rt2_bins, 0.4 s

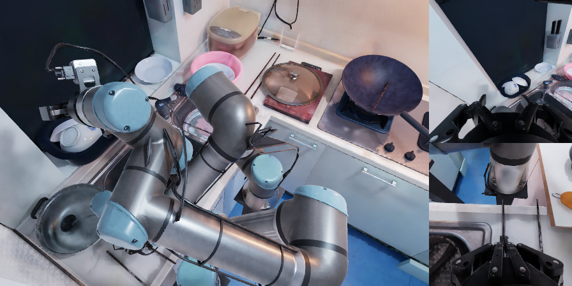R 234 215 224, -32 -2 -95, -9 100 1, 5. L 393 127 813, 81 -6 -59, -33 -87 -36, 88. Camera -127 299 1315, 32 -46 -83, -82 -57 0

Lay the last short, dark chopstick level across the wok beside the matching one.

0 153 75 166 128 128 128 255 128 128 128 128 128 128 0
